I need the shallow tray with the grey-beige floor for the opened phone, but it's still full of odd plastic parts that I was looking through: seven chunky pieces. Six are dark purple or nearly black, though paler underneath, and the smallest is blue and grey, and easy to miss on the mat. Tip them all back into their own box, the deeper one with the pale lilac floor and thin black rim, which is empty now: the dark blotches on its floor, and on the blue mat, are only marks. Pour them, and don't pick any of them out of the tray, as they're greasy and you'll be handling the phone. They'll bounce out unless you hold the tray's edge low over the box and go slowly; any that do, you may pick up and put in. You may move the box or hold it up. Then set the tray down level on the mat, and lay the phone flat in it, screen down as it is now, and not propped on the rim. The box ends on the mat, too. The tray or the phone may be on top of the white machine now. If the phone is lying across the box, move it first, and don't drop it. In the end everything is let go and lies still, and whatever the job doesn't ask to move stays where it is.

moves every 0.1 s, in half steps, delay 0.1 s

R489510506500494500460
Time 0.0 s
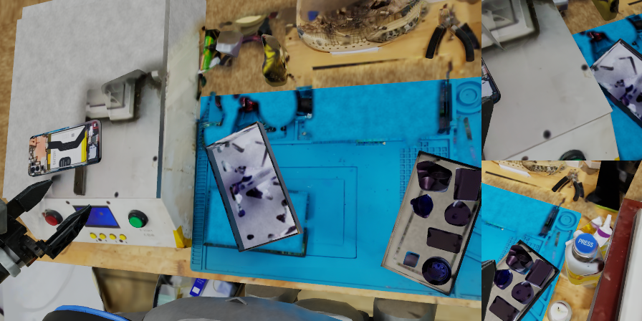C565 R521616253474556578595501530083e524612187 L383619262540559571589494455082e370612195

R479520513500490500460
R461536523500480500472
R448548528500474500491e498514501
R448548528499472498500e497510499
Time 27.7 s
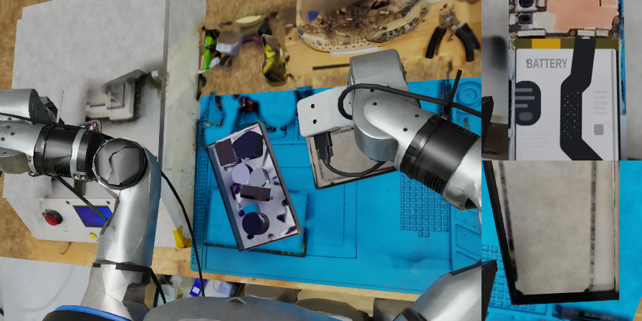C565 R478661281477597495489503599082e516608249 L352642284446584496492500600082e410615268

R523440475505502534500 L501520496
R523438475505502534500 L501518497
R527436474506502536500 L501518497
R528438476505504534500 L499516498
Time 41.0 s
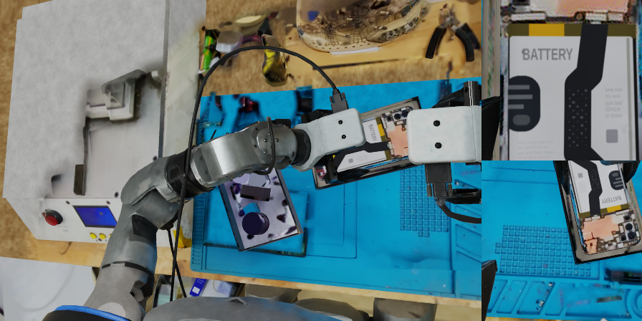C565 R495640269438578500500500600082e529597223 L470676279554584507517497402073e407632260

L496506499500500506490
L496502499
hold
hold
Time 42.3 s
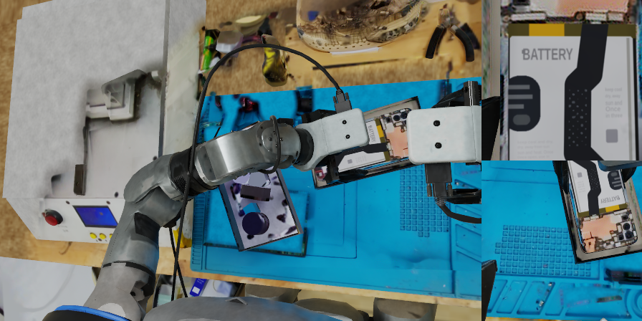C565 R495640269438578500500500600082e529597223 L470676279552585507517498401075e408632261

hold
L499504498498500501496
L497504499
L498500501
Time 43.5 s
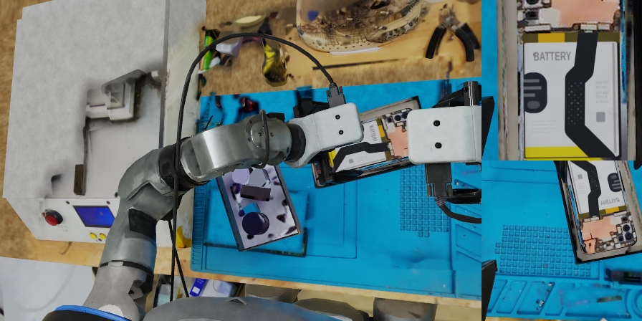C565 R495640269438578500500500600082e529597223 L468665280551586506514499401081e407624264

L449406475495528510500e461398517
L438402472494532513500e452382507
L439406463490536514500
L440408465490536514500
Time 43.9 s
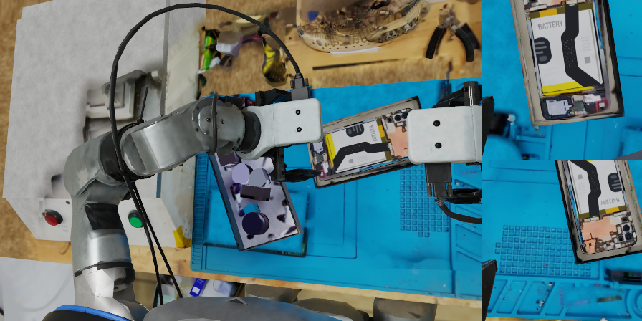C565 R495640269438578500500500600082e529597223 L458646276544590496496498400081e400606265

L439408469492534515500
L440414478494532515500
L443420481494530513500
L457440491497520509500
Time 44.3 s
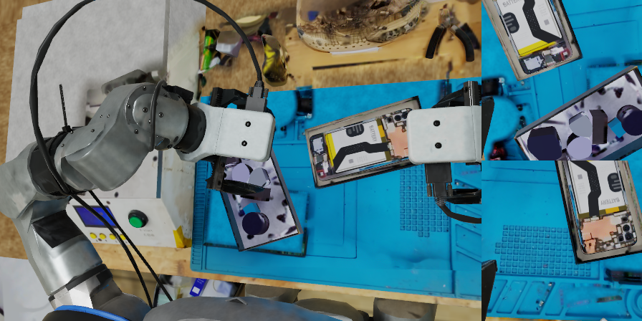C565 R495640269438578500500500600082e529597223 L447629271534593484475493403081e394591261

L470458497498512507500
L484480503
L492490509
L497496509
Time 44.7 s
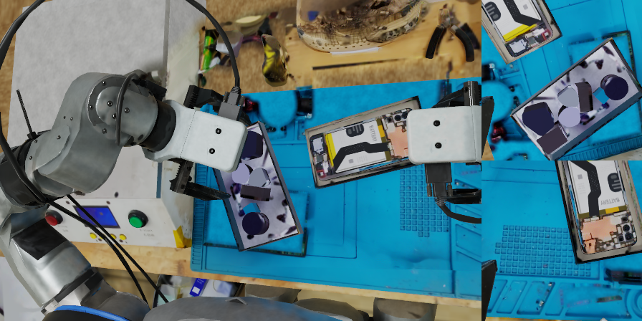C565 R495640269438578500500500600082e529597223 L444624270530593480468490406081e393586258

L499496511
L499496511
L499496509
L500496506
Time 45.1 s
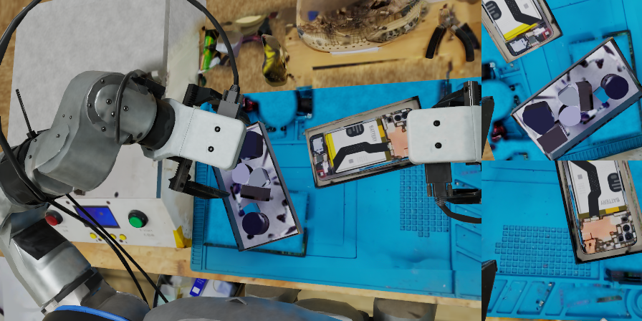C565 R495640269438578500500500600082e529597223 L443624270530593481469491405081e393586258

L499498504
hold
hold
hold
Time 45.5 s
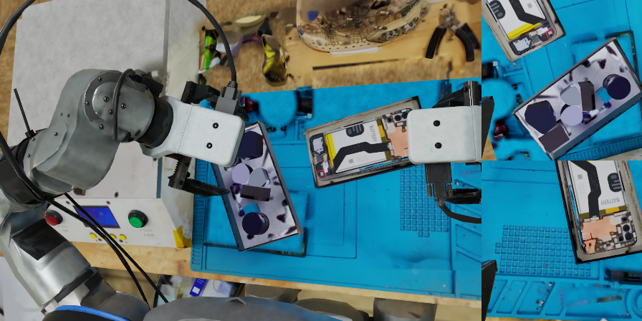C565 R495640269438578500500500600082e529597223 L443624271531593482470491405081e392586258

hold
hold
hold
hold
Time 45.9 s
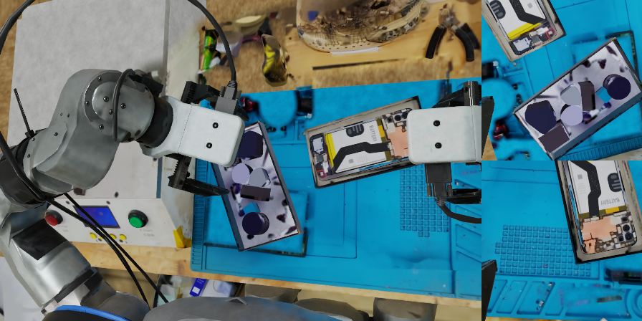C565 R495640269438578500500500600082e529597223 L443624271531593482470491405081e392586258

hold
hold
hold
hold
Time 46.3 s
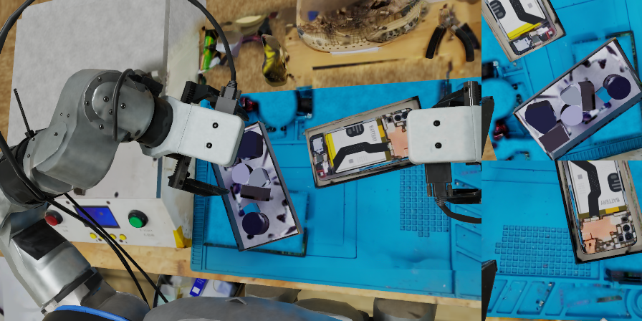C565 R495640269438578500500500600082e529597223 L443624271531593482470491405081e392586258

hold
hold
hold
hold
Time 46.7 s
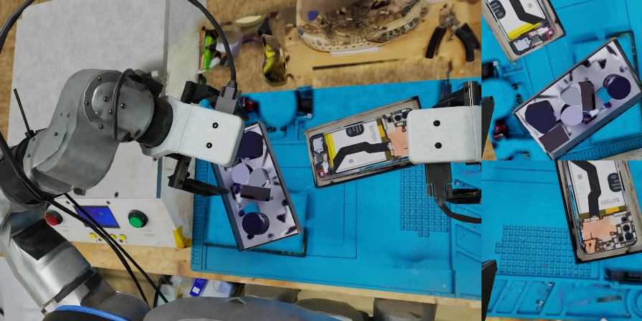C565 R495640269438578500500500600082e529597223 L443624271531593482470491405081e392586258

done
